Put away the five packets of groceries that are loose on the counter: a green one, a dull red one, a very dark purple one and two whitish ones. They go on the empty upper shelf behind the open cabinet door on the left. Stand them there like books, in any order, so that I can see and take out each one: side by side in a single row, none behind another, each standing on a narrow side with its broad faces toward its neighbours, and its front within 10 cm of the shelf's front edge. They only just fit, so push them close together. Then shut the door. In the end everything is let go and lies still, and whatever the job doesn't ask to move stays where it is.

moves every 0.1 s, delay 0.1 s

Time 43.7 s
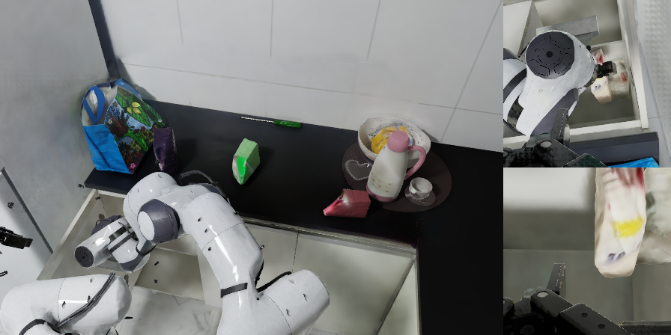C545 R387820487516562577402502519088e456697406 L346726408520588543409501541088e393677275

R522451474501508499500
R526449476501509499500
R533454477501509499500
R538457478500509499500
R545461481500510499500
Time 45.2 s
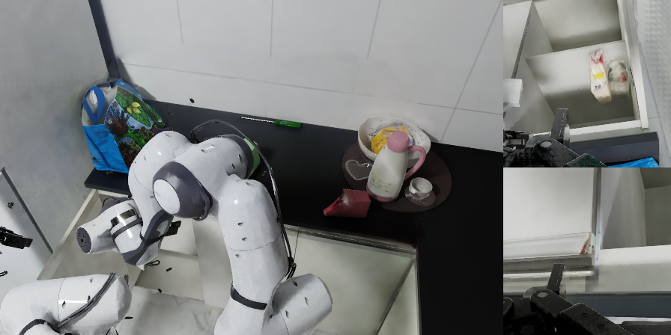C545 R432772461547559566417504555088e476644387 L346726408520588543409501541088e393677275

R530488494501507500500
R538484493501508500500
R527488495500505500500
R525490495500506500500
R530489494500507500500
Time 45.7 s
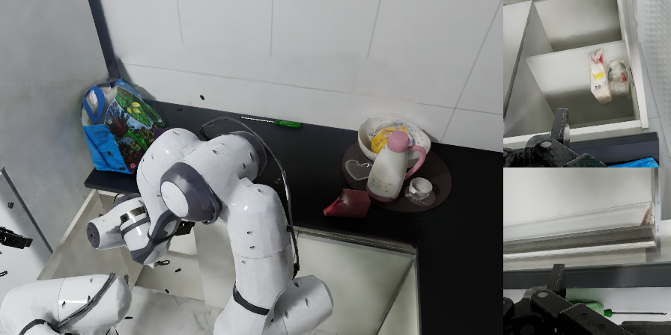C545 R445766457553558562422505563088e481638381 L346726408520588543409501541088e393677275

R538484493500508499500
R527488494500505500500
R525490495500506500500
R531491495501507500500
R539486495501508500500
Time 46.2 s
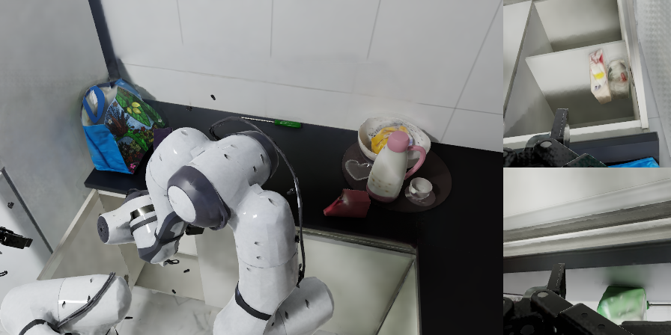C545 R459760454560557556429506570088e486633374 L346726408520588543409501541088e393677275

R527490495500506500500
R526491496500506500500
R530491498500508500500
R540488497501509501500
R527491497500506501500
